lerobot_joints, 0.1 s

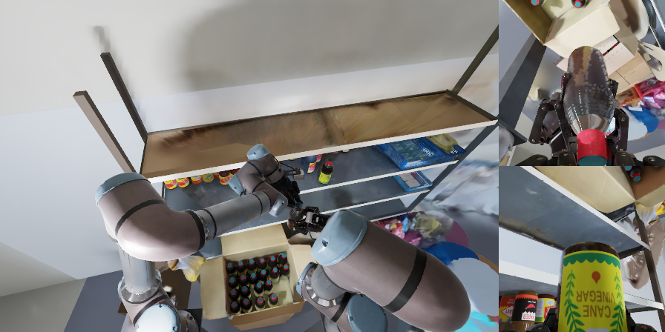R joints 49 -97 159 -146 -30 -96, 404 -177 106, 54 69 -48, -78 62 1, 60. L joints 42 -71 101 -136 -127 65, 401 -185 203, -30 -57 -76, 88 -47 0, 29. Camera -92 26 992, 68 -1 -73, -4 -100 -2
{"right_j1.pos": 48.5, "right_j2.pos": -96.7, "right_j3.pos": 159.2, "right_j4.pos": -146.1, "right_j5.pos": -29.7, "right_j6.pos": -96.2, "right_grip.pos": 68, "left_j1.pos": 41.6, "left_j2.pos": -71.2, "left_j3.pos": 101.1, "left_j4.pos": -136.2, "left_j5.pos": -126.6, "left_j6.pos": 64.6, "left_grip.pos": 33}

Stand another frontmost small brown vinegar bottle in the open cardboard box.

{"right_j1.pos": 48.5, "right_j2.pos": -96.7, "right_j3.pos": 159.2, "right_j4.pos": -146.1, "right_j5.pos": -29.7, "right_j6.pos": -96.2, "right_grip.pos": 31, "left_j1.pos": 41.6, "left_j2.pos": -71.2, "left_j3.pos": 101.1, "left_j4.pos": -136.4, "left_j5.pos": -126.6, "left_j6.pos": 64.5, "left_grip.pos": 0}
